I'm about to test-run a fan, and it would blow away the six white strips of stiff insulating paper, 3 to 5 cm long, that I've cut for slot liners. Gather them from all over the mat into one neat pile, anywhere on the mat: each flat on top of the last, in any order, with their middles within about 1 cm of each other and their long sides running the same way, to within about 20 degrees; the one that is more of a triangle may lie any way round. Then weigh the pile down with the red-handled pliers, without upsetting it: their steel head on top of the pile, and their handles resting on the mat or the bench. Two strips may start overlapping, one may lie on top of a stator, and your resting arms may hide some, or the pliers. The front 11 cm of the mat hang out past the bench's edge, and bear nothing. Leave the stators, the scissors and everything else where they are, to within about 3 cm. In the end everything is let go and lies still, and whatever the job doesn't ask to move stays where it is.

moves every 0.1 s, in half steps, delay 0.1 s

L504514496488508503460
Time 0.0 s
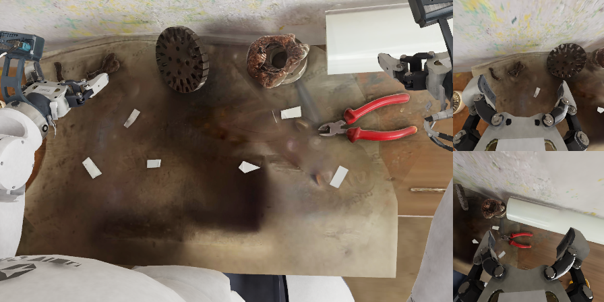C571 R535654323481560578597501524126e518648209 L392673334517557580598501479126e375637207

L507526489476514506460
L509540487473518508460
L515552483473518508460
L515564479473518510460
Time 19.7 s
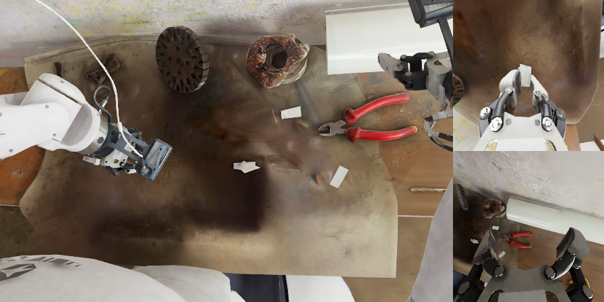C571 R535654323481560578597501524126e518648209 L418705294528595486454500411017e348597269

L574500495500482502500
L576500494500480500500
L578500492500482498500
L576500494500482500500
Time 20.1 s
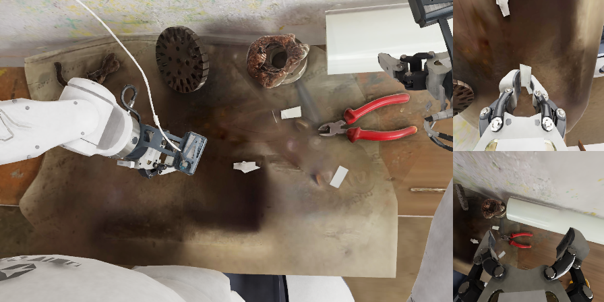C571 R535654323481560578597501524126e518648209 L432705293529595490467500406017e356601272

L578500494500480500500
L578500494500480500500
L576502494500480500500
L572502495500482498500e548536493
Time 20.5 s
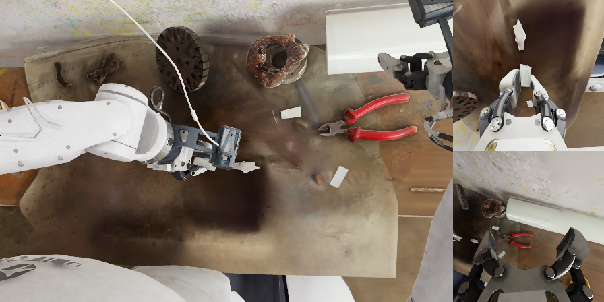C571 R535654323481560578597501524126e518648209 L447705292529596494481500402017e365606273

L564502493498484498500e541534491
L550502494498486500500
L538510497500486500500
L528516498500486500500
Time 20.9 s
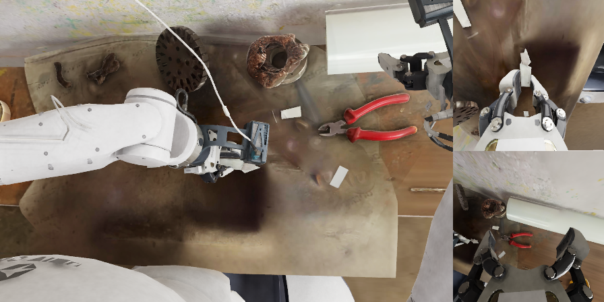C571 R535654323481560578597501524126e518648209 L458705292530595498492500400017e372611272

L520518497498488500500
L518514497500490500500
L514512499500492500500
L514510497500494500500
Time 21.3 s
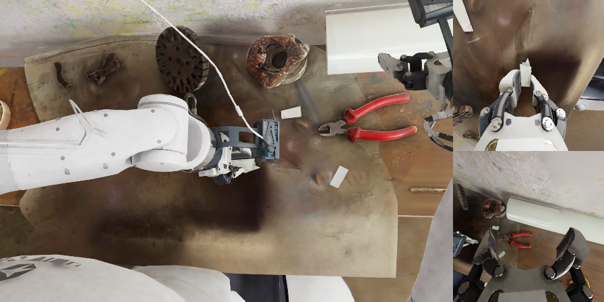C571 R535654323481560578597501524126e518648209 L461708291530595499499500400017e376613271

L510506499
L506510498
L502514500
L500512498
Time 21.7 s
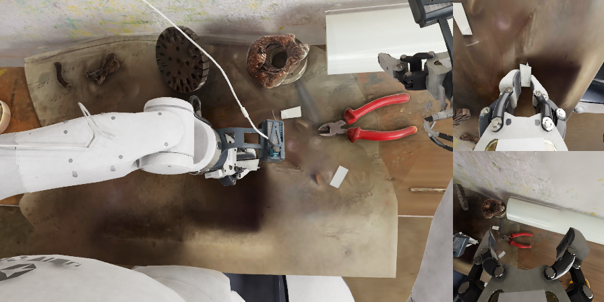C571 R535654323481560578597501524126e518648209 L463710292530595500501500400017e377614270

L500508496
L500504498
hold
hold
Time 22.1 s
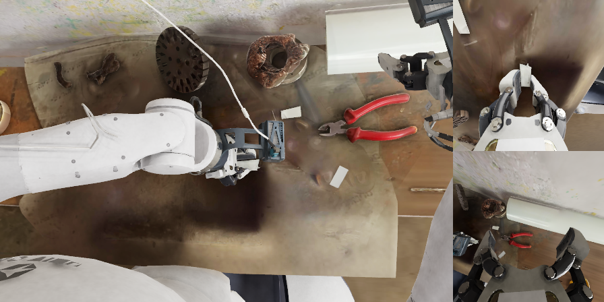C571 R535654323481560578597501524126e518648209 L463711292530595500501500400017e378615270

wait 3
L500500498498498500517
L500498498500498500517
L494482500500500500512
L488466501
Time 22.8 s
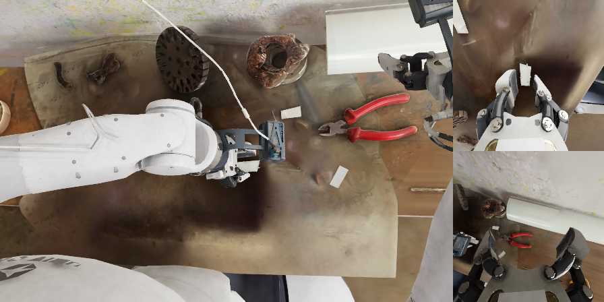C571 R535654323481560578597501524126e518648209 L462710291530595500501499400033e376614270

L461468511
L441476512
L437486511
L440490508
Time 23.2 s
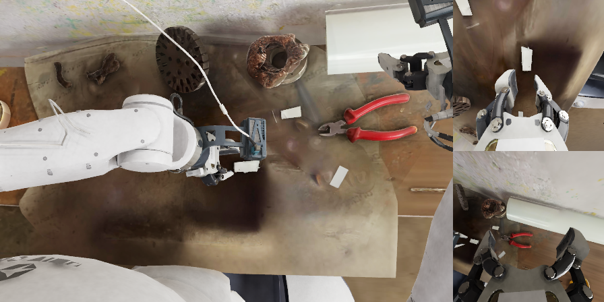C571 R535654323481560578597501524126e518648209 L453705292530596500501500400033e367611270

L434494509
L431498511
L430498509e448490480
L428498509e446490476
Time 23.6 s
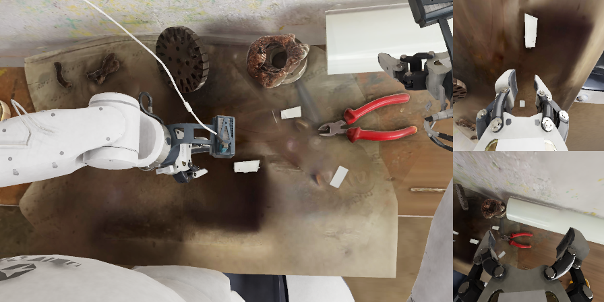C571 R535654323481560578597501524126e518648209 L440705294530595500500500400033e357608268

L432498507500500500500
L434500509
L436500509
L440500508
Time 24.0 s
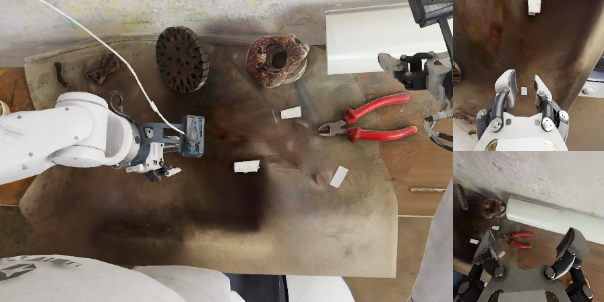C571 R535654323481560578597501524126e518648209 L427705295530595500500500400033e349606264

L456500505
L470506504
L476512504
L476516502
